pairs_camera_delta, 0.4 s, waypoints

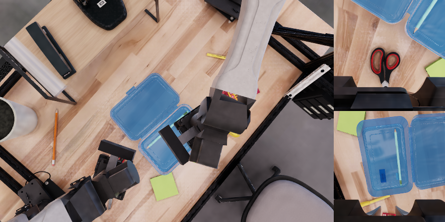R 105 24 611, -15 17 97, -57 -82 6, 30. L -163 223 656, 4 1 100, 95 32 -4, 49. Camera 723, 1 -6 -100

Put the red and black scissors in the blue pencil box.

R: position x=+73 y=-134 z=+6 rotation rx=-1.5 ry=-1.5 rz=+30.8 grip=-1 | L: position x=-4 y=-4 z=+28 rotation rx=-0.8 ry=-1.7 rz=+0.7 grip=-1
